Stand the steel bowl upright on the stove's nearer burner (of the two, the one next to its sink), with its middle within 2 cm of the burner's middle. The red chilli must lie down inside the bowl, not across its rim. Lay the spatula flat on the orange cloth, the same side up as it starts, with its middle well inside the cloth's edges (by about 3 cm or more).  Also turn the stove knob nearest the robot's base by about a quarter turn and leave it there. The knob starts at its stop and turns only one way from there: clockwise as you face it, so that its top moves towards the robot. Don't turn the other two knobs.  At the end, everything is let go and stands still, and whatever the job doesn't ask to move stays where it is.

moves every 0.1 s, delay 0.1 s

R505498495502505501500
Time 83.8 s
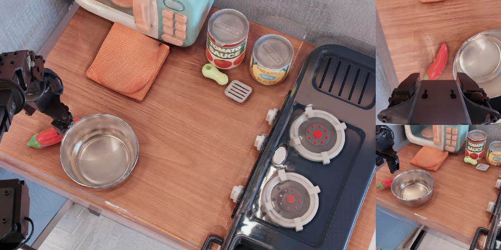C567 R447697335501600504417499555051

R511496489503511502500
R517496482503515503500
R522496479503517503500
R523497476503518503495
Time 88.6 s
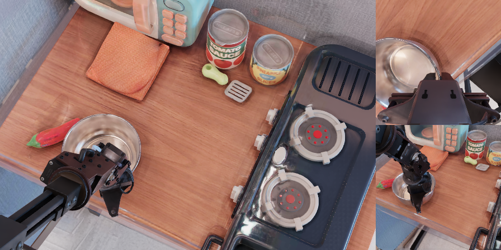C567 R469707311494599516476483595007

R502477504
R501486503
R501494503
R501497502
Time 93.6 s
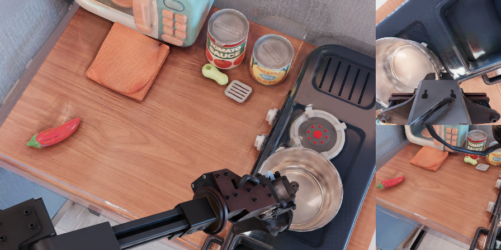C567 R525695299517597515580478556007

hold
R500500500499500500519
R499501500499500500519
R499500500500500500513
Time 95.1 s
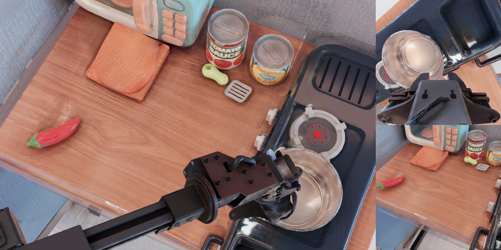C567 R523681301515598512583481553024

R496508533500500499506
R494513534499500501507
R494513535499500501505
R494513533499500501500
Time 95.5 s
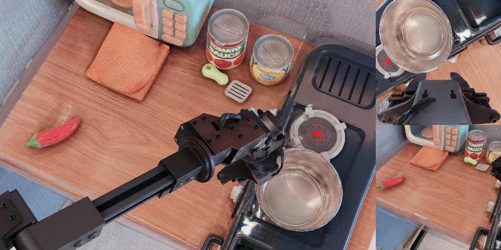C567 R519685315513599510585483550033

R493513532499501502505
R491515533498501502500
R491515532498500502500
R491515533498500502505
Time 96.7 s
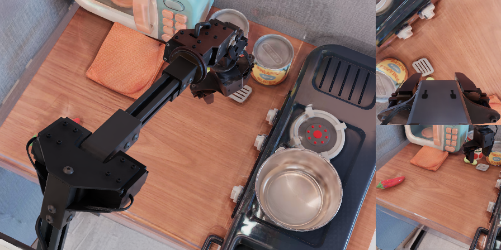C567 R511699349508599506589490545046

R496506511
R497506508500501501500
R498506507
R499507506
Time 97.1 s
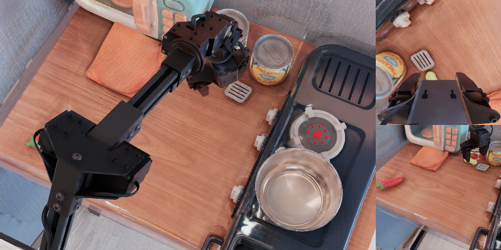C567 R510702353508600506589490544047

R498506506
R498505506500501501500
R499505506
R499505505
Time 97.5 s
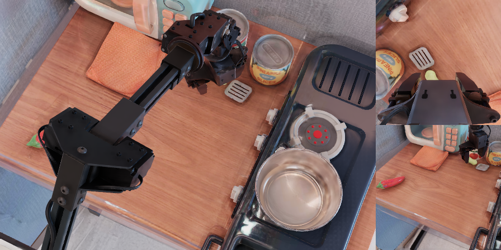C567 R509704355508600505590491544047

R498503503
R499501502
hold
hold
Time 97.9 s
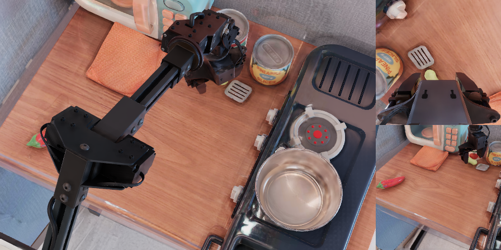C567 R509706355507600505590491544047

hold
hold
hold
hold
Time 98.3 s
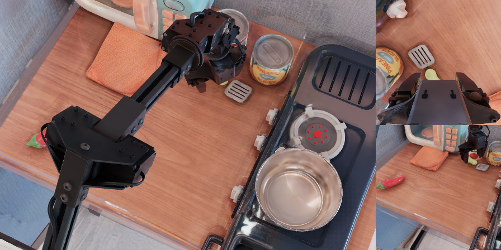C567 R509706356507600505590491543047

R500506504500499501500
R501511507
R501512506500499501500
R501511503
R501509501
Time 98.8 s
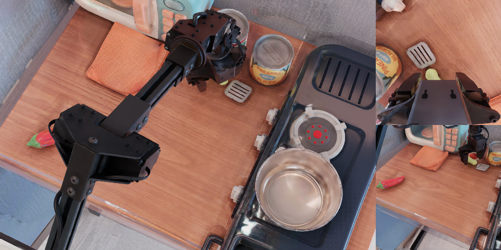C567 R509710358505600505590493543047

R502508501
R502505501
R501505500
R502506499
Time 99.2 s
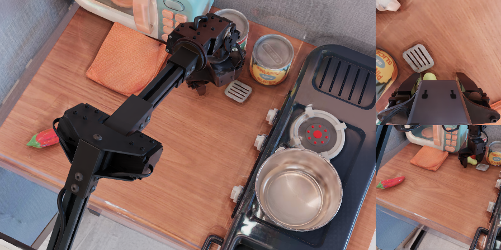C567 R509712358505600504590494543047

R501507498
R501505498
R502501499
R502501499
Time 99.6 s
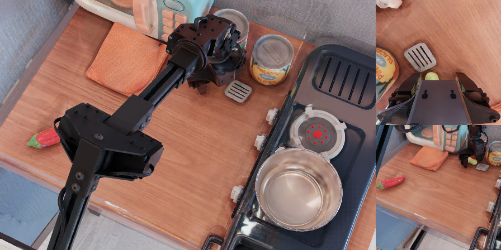C567 R510713358506600506590492543047

R501502498
hold
hold
R502501499
R502501499
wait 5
R497503498500500501494
R493505498499499501494
R496504498499499501460
R499501500500500500460
R499500500500500500473
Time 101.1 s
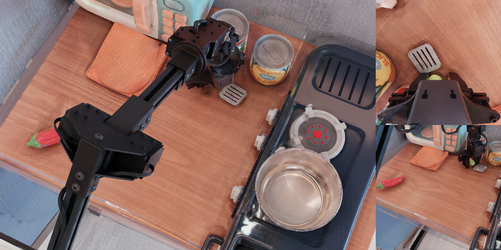C567 R509714358505600506590493543020

R498501500499499500481
R498501500499499500481
R498501499499500500481
R498489495
R499478491
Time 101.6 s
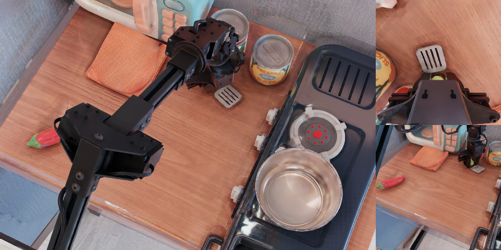C567 R509714358505600506590493543020

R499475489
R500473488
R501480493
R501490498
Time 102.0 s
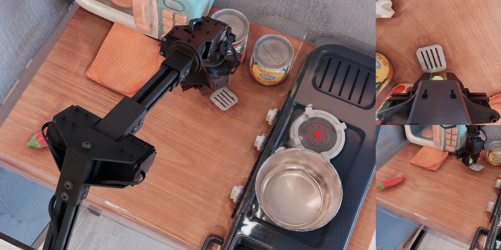C567 R507708354504600504590495544012

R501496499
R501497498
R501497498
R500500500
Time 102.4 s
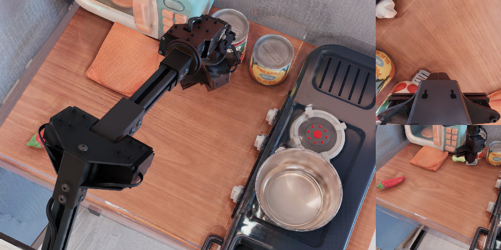C567 R507707354504600505590494544000

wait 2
R501498499
R496497500500494498514
R491496502501488497507
R489495500501484497508
R490492500502482496500
R489491501503482498510
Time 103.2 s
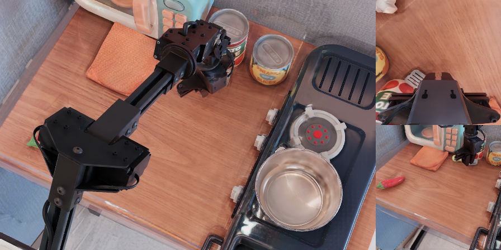C567 R505708353505600505582493557009

R489493502502483499507
R490494504502483499509
R490495505502482500506
R492497507502482500508
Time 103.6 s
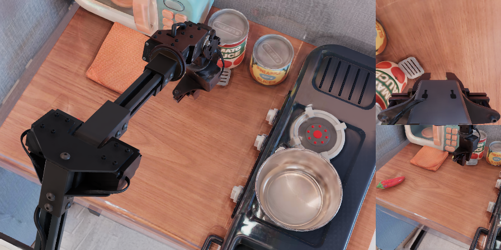C567 R501707353505600508564491577021

R495500510502482499506
R494500509500482500508
R493501508499482501505
R496499509500488500500
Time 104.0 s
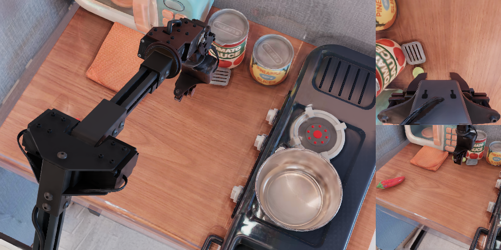C567 R499705356503599511538488592032

R497503508500494500500
R498503508500494500500
R498502508500494500500
R498501507500496501500
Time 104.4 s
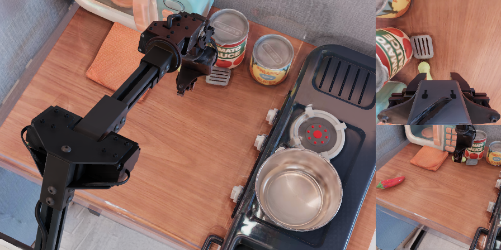C567 R499707358502599511531489594032

R497500504
R498500502
R498500502
R498499501
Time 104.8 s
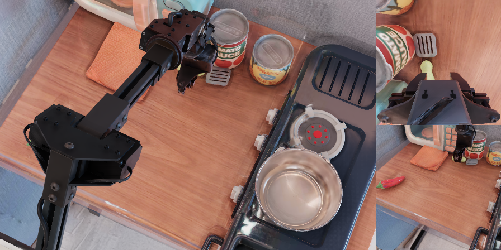C567 R499707359501599511530489595032

R498499501
R498499502
R498499502
R498499501
R498499501
R498499502
R498499502
R498499502
R498499502
R498500501
R500503507500500499500
R502506512500500498500
R501506510
R500507506
R500507505500500499500
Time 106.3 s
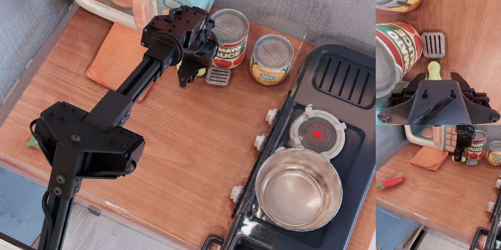C567 R499709363502599512528488595032

R501507504
R500506504501500499500
R500506504
R499507503
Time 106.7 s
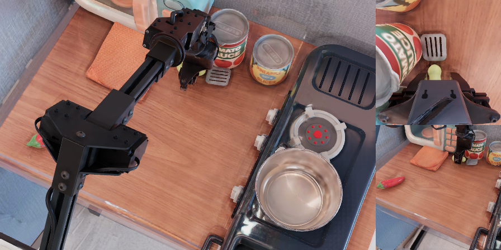C567 R499712363502599511529489595032

R499506502
R499502502
R499499502
R499499502
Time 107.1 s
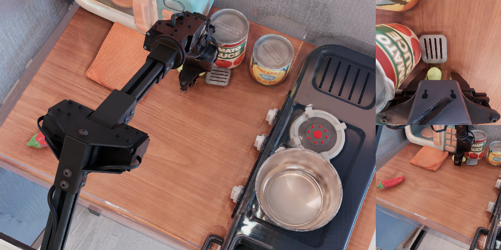C567 R499714363502599511528489595032

R499499502
R499499502
R499499502
R499499502
R499499502
R499499502
hold
R499499502
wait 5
R500501500500500500468
R501500501500500500468
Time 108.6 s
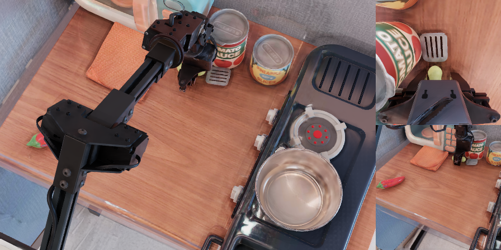C567 R499714364502599512528488595027

R500500500500500500479
R500500499500500500479
R500501499500500500479
hold
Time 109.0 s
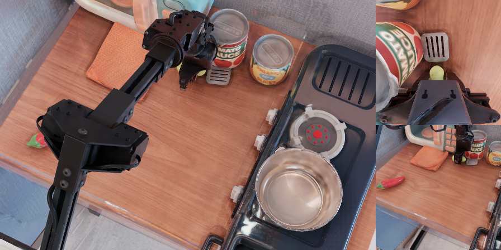C567 R499714364502599512528487595022

hold
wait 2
R500492490499501501490
R501482482498501502490
R499480480499501502490
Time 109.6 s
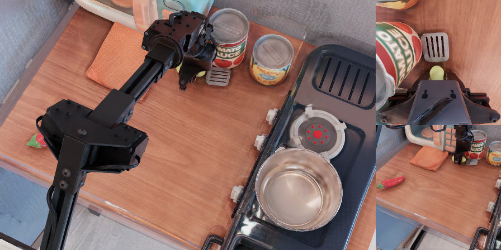C567 R498713362502599511528489595022

R498477484502500500490
R500484490
R502493494
R502497497
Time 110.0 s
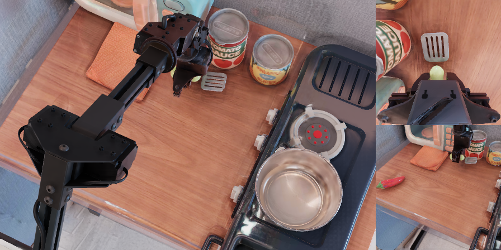C567 R497707358502599511529489595022

R502497498
R503497499
R502498499
R503497499
R503497498
R503497499
R502497498
R503497498
R502498499
R502497499
R503497498
R488497501500498500490
R473497505500496499490
R474497504500497499490
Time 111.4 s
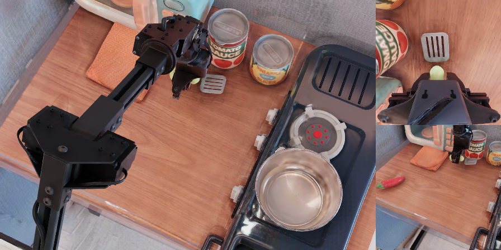C567 R495708357502599511528489595022

R467496506500495499490
R464496505501495499490
R463496505501495500490
R476496503500496500490
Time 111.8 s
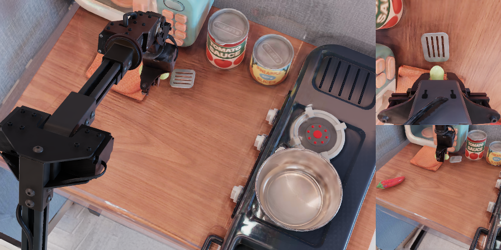C567 R482707359502599511523489597022

R478496504500496500490
R472497504501496500490
R479498502501497500490
R481501506499496500490
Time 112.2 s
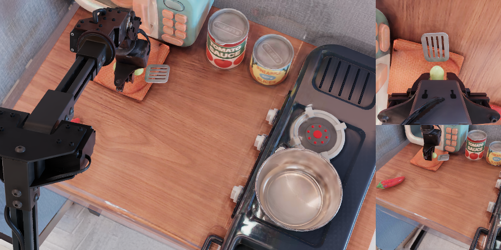C567 R471707361501599511517489598022

R484504510498496500490
R486505509498496500490
R490503506499497500490
R499506504
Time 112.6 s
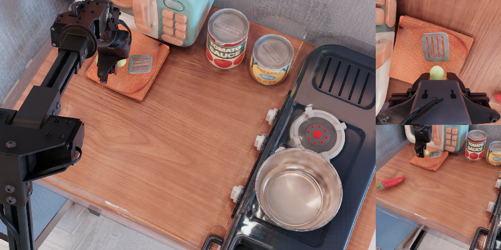C567 R467707364501599512513488598022

R505506505
R507506505499500501490
R506506504
R506505504
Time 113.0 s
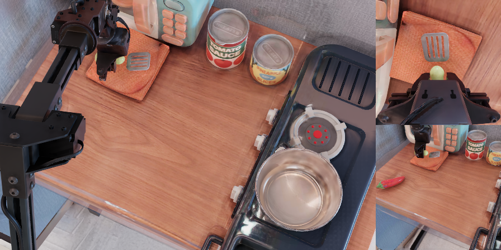C567 R466709366501599512512488599022

R506503504
R507504503500499501490
R507503502
R505502501
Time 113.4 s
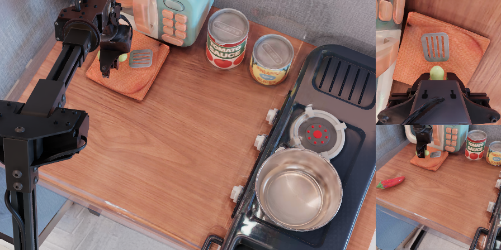C567 R468710368501599512511488599022

R503501500
R502500500
R502500499
R502500499
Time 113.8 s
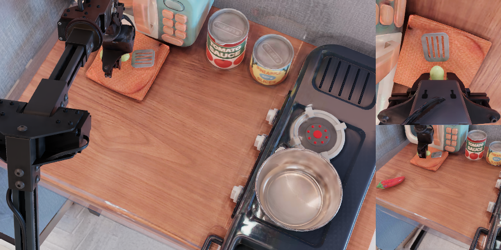C567 R468710368501599512511488599022

R502500499
R502500499
R502500499
R502500499
R502500499
R502500499
R502500499
R502500499
R502500499499500501515
R502500499499500501515
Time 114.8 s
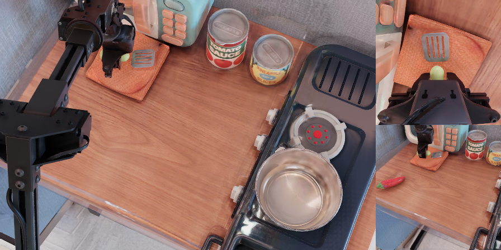C567 R468710368500599512511488599023

R503500500500501501511
R502500499
R502500499
R502501499
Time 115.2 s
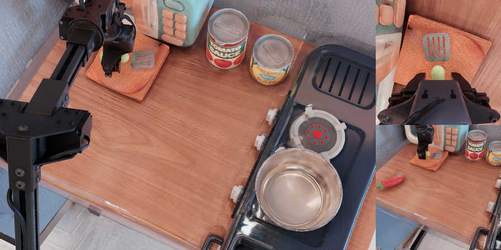C567 R468710368500599512512489599034

R501486497500500500500
R500470495501500499500
R490475490501495499500
R481479486502491500500
R476490477499489500505
